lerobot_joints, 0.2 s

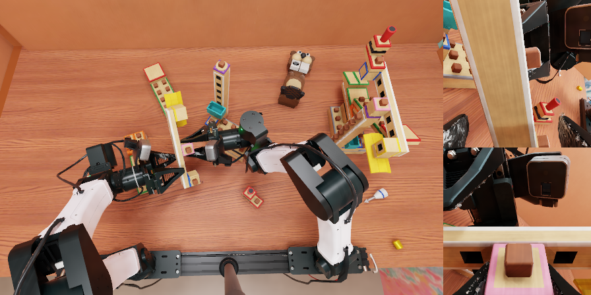R joints 33 122 54 68 -67 -43, 297 122 151, -16 99 0, 72 11 69, 30. L joints 17 83 31 -23 79 37, 253 152 135, 33 -93 -18, -72 -37 59, 69. Camera 60 34 796, 34 -1 -94, -3 -100 0
{"right_j1.pos": 32.7, "right_j2.pos": 122.2, "right_j3.pos": 54.1, "right_j4.pos": 68.1, "right_j5.pos": -66.8, "right_j6.pos": -43.5, "right_grip.pos": 32, "left_j1.pos": 16.7, "left_j2.pos": 82.9, "left_j3.pos": 31.3, "left_j4.pos": -22.8, "left_j5.pos": 79.4, "left_j6.pos": 37.1, "left_grip.pos": 71}

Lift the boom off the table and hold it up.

{"right_j1.pos": 32.7, "right_j2.pos": 122.2, "right_j3.pos": 54.1, "right_j4.pos": 68.1, "right_j5.pos": -66.8, "right_j6.pos": -43.5, "right_grip.pos": 0, "left_j1.pos": 14.3, "left_j2.pos": 81.4, "left_j3.pos": 26.9, "left_j4.pos": -14.1, "left_j5.pos": 78.9, "left_j6.pos": 21.8, "left_grip.pos": 72}
